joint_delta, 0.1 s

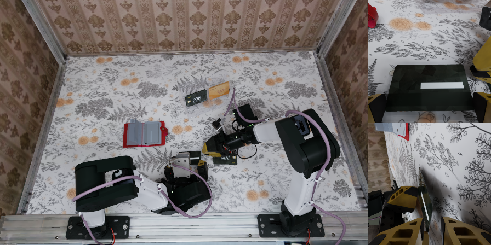R joints 21 107 45 -5 -61 26, 250 -55 32, -14 88 -46, 7 -45 -89, 17. L joints -78 106 35 18 -57 -62, 204 14 24, 89 -14 -44, -5 -97 22, 85. Camera -162 -1 947, 50 3 -86, 0 -100 -3

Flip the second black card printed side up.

R518505499527511524499 L500498499504494505498
